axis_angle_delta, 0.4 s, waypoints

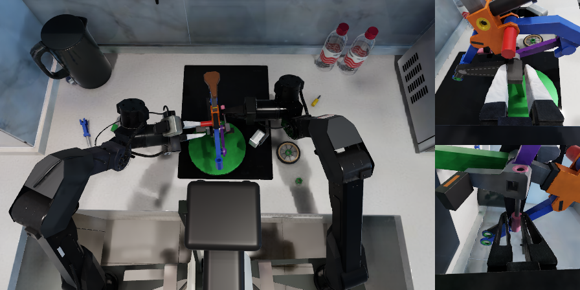R 435 -49 178, 4 100 -5, -10 5 99, 10. L 369 26 207, 20 -93 -30, -97 -14 -21, 15. Camera 74 -20 929, 32 0 -95, -4 -100 -1

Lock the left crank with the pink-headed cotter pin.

right position: -0.9 0.0 0.0; rotation: -0.07 0.85 -0.53 0.3; gripper: 0.0
left position: 0.0 0.0 0.0; rotation: -0.83 -0.02 -0.55 0.1; gripper: 0.0
